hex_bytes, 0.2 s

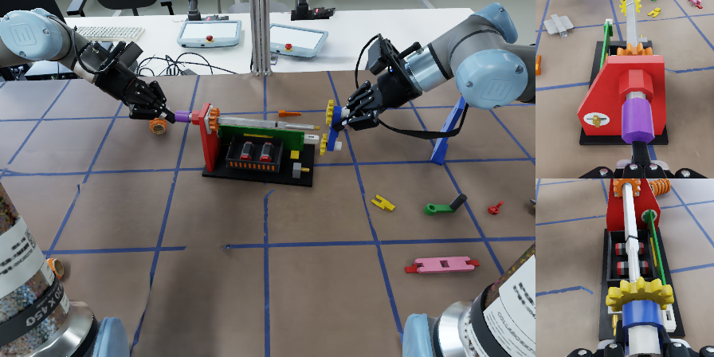R 150 441 542, -70 71 11, 16 0 99, 28. L -246 467 602, 73 67 -12, -17 0 -99, 0. Camera 612, -2 76 65, 100 2 0

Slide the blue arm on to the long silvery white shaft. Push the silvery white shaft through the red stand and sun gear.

800800800800800800FFE8117F8811800800800FEB
